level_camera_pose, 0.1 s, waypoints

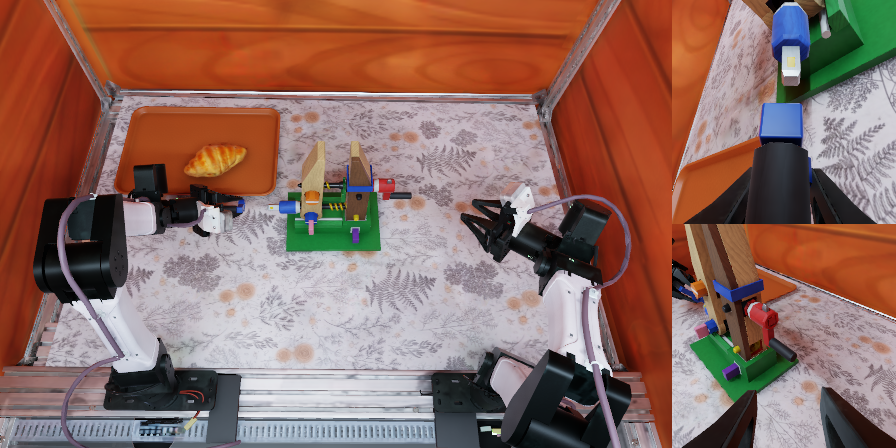R 272 745 433, -72 24 65, 67 1 74, 36. L -191 887 522, 83 42 38, 0 67 -74, 26. Camera 957, 2 88 48, 100 -3 0
R568686358428524565567501574036 L452722381583542538500567426026

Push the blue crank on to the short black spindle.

R568686358428524565567501574037 L456721380587535535502568427000
